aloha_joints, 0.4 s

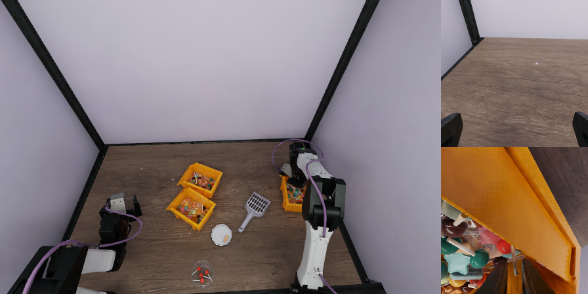R joints -10 129 103 -58 21 -56, 435 -445 37, 1 -38 -93, 69 -66 28, 11. L joints -4 89 13 62 -16 -2, 361 331 97, 95 21 -23, 20 -98 -5, 87. Camera -55 -30 873, 66 -5 -75, -5 -100 1
[-0.072, 1.550, 0.220, 1.087, -0.272, -0.032, 1.00, -0.179, 2.250, 1.795, -1.020, 0.372, -0.969, 0.12]

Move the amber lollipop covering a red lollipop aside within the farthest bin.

[-0.072, 1.550, 0.220, 1.087, -0.272, -0.032, 1.00, -0.179, 2.255, 1.795, -1.018, 0.371, -0.969, 0.00]
